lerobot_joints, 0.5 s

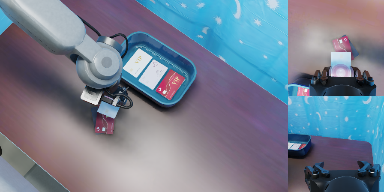R joints 43 -61 -106 137 41 -19 -17, 295 -335 228, 78 22 -59, 27 -96 0, 89. L joints -24 -64 92 -105 12 10 59, 352 64 81, 1 0 -100, -30 95 0, 53. Camera 166 -211 1092, 24 20 -95, 64 -77 0
{"right_j1.pos": 42.8, "right_j2.pos": -60.8, "right_j3.pos": -105.8, "right_j4.pos": 137.4, "right_j5.pos": 41.5, "right_j6.pos": -19.2, "right_j7.pos": -17.5, "right_grip.pos": 100, "left_j1.pos": -24.4, "left_j2.pos": -63.6, "left_j3.pos": 92.0, "left_j4.pos": -105.1, "left_j5.pos": 12.4, "left_j6.pos": 9.9, "left_j7.pos": 59.3, "left_grip.pos": 59}

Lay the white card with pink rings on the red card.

{"right_j1.pos": 42.8, "right_j2.pos": -60.8, "right_j3.pos": -105.8, "right_j4.pos": 137.4, "right_j5.pos": 41.5, "right_j6.pos": -19.2, "right_j7.pos": -17.5, "right_grip.pos": 100, "left_j1.pos": -19.7, "left_j2.pos": -65.6, "left_j3.pos": 94.0, "left_j4.pos": -105.6, "left_j5.pos": 15.3, "left_j6.pos": 14.6, "left_j7.pos": 57.1, "left_grip.pos": 56}
